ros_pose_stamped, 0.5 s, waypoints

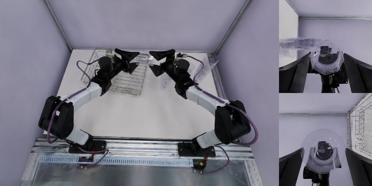R 403 -40 299, 81 58 -3, -3 0 -100, 89. L 401 41 301, 79 -62 -3, 3 -1 100, 69. Camera -150 14 889, 50 1 -87, 3 -100 1
right_pose: {position: {x: 0.4032, y: -0.0395, z: 0.2986}, orientation: {x: -0.634, y: 0.333, z: -0.315, w: 0.623}}
right_gripper: {position: 0.0891}
left_pose: {position: {x: 0.4013, y: 0.0412, z: 0.3006}, orientation: {x: 0.642, y: 0.317, z: 0.302, w: 0.629}}
left_gripper: {position: 0.0693}

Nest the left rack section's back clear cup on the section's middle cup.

right_pose: {position: {x: 0.4052, y: -0.0389, z: 0.3036}, orientation: {x: -0.631, y: 0.332, z: -0.320, w: 0.623}}
right_gripper: {position: 0.0898}
left_pose: {position: {x: 0.4009, y: 0.0418, z: 0.3021}, orientation: {x: 0.641, y: 0.314, z: 0.302, w: 0.631}}
left_gripper: {position: 0.0504}
